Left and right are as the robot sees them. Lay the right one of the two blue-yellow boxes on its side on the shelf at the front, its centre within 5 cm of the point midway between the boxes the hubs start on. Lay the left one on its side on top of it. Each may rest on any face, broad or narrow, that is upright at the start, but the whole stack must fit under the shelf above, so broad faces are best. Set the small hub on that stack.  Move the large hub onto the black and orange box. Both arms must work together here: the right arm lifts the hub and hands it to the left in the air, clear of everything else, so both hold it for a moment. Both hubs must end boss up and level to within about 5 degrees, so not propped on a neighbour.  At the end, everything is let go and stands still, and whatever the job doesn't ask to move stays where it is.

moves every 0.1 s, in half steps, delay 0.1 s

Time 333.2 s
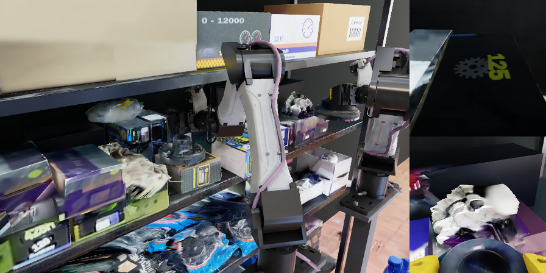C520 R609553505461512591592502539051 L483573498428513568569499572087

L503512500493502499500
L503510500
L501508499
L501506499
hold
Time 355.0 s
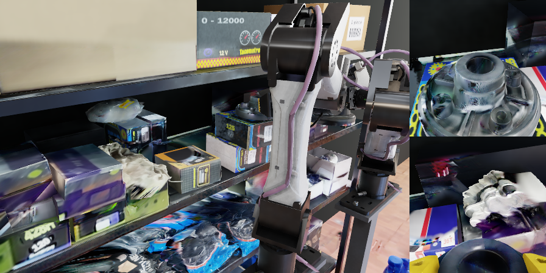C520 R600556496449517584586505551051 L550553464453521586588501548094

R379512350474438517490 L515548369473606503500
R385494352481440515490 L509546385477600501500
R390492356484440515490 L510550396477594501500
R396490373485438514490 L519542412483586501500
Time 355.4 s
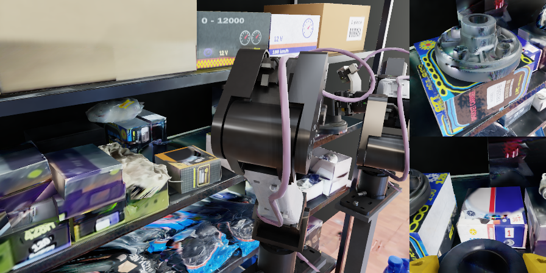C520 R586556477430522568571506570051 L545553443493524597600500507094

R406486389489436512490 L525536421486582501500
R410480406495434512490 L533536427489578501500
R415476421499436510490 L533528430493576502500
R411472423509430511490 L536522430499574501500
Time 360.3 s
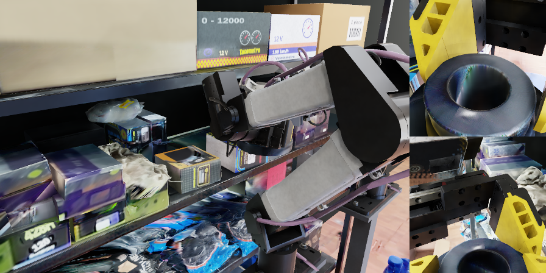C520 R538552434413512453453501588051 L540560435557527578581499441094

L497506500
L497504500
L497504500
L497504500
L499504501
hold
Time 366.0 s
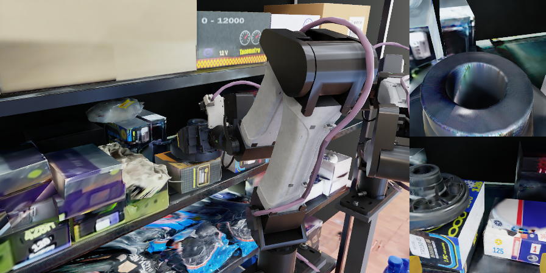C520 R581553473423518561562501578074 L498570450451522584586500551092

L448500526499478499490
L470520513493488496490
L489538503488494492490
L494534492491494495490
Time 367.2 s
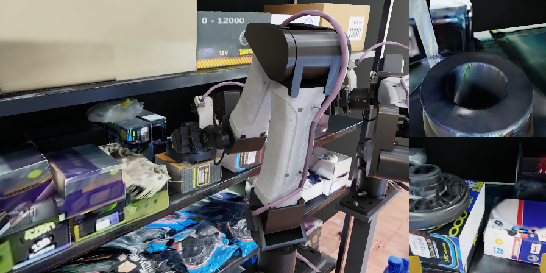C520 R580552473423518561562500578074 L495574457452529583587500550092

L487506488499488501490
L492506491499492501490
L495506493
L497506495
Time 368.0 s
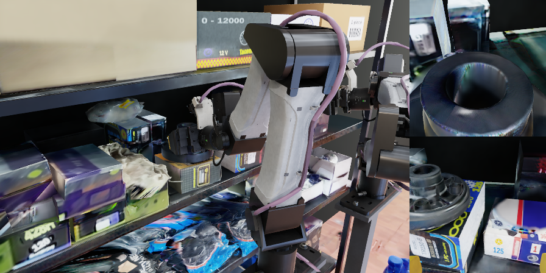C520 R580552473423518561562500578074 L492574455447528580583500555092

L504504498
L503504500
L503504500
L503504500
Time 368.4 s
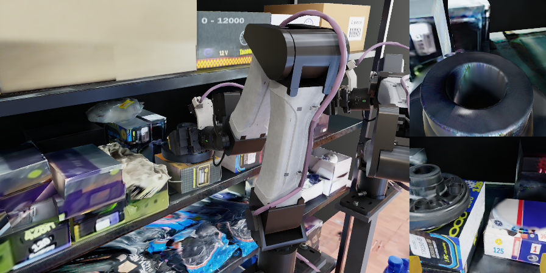C520 R580552473423518561562500578074 L492574455447528580583500555092

L503504500
L503504500
L503504500
L503504500
L503504500
L503504500499502499514
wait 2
L503514497494500498500
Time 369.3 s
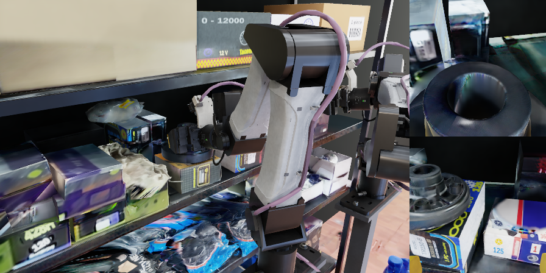C520 R580552473423518561562500578074 L492571456447524581583499555094

L502526494488500495500
L502528494487500497500
L501526493487500497500
L501522496490500496500
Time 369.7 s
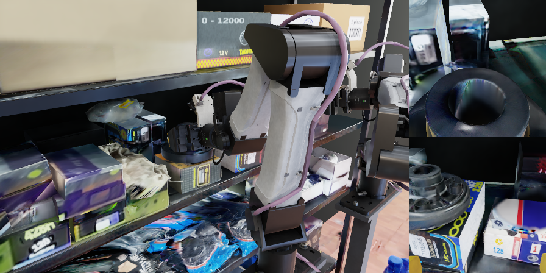C520 R580552473423518561562500578074 L492572455447525581583499555094

L512528462484496494500
L524534433477490493500
L542524396474490493500
L552518378473488495500
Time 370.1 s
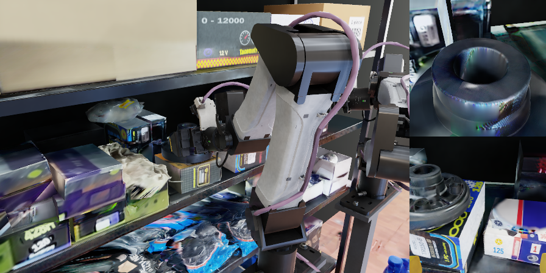C520 R580552473423518561562500578074 L496574448447532579583501555094

L555476399493496499500
L553444429509502502500
L529470459
L510506477494496500500
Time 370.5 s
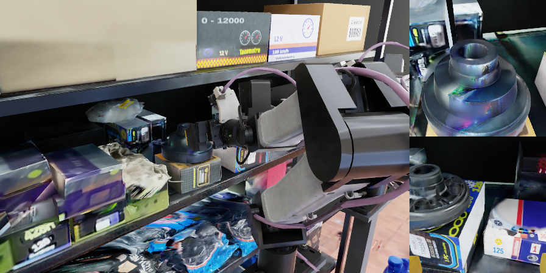C520 R580552473423518561562500578074 L506562437449524583585498553094

L495532488487492499500
L494528492489494498500
L494516495496494499500
L496512496
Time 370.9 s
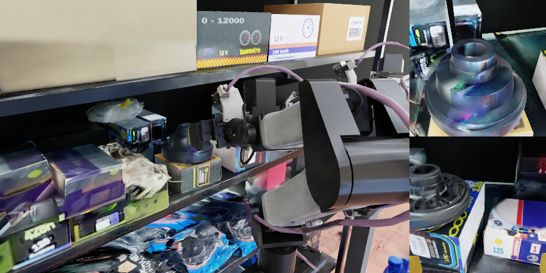C520 R581552473423518561562500578074 L506563435449527582585500553094

L496508496
L499506499
hold
hold
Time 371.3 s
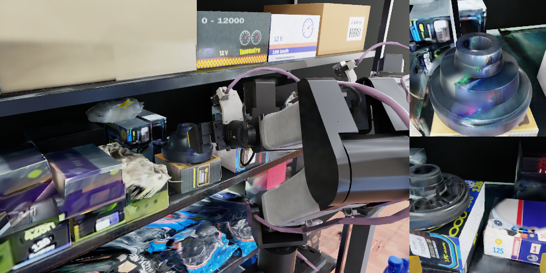C520 R581552473423518561562500578074 L506564435447528580583500555094

hold
L501496501
L501496501
L501496501
L499496501
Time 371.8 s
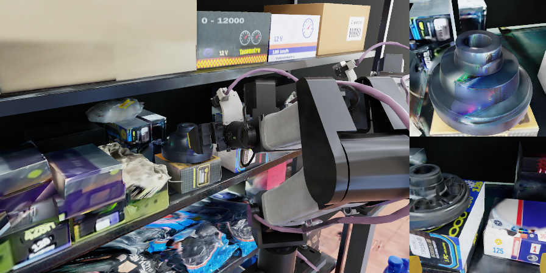C520 R581552473423518561562500578074 L506565435447528580583500555094

L499496501
hold
hold
hold
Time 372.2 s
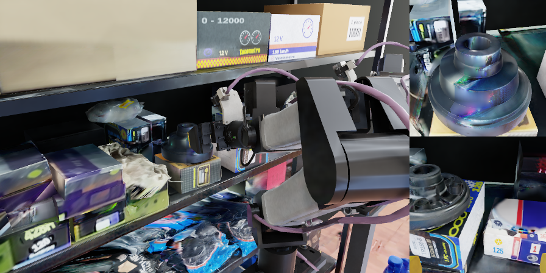C520 R581552473423518561562500578074 L506564435447527580583500555094

hold
hold
hold
hold
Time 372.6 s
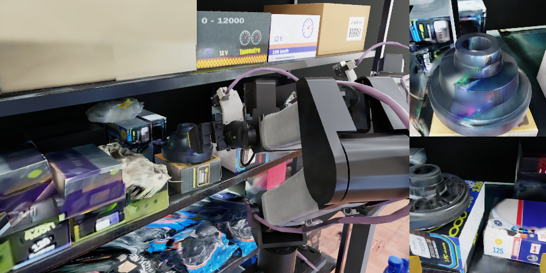C520 R581552473423518561562500578074 L506564435447527580583500555094

hold
hold
hold
hold
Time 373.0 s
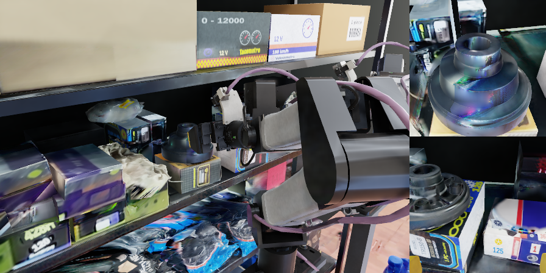C520 R581552473423518561562500578074 L506564435447527580583500555094

hold
hold
hold
hold
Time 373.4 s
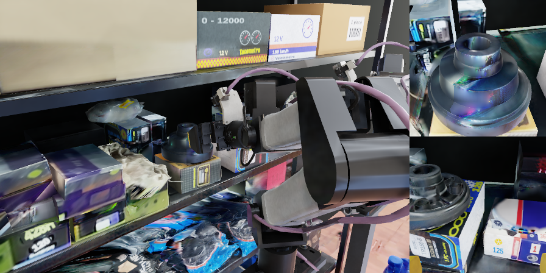C520 R581552473423518561562500578074 L506564435447527580583500555094

done
